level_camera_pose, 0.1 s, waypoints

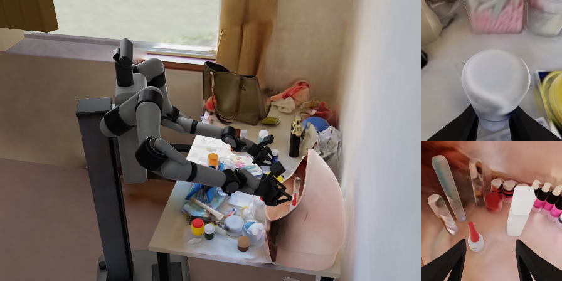R 265 1061 1221, 86 44 25, 27 1 -96, 50. L 289 1261 1662, 84 50 -23, -26 0 -96, 29. Camera 1287, 0 56 83, 100 0 0
R566765555586544525527501404050 L572815666584550477474500404029

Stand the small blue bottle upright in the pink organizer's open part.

R563763556587543524526500403050 L572815666584549477473500404020
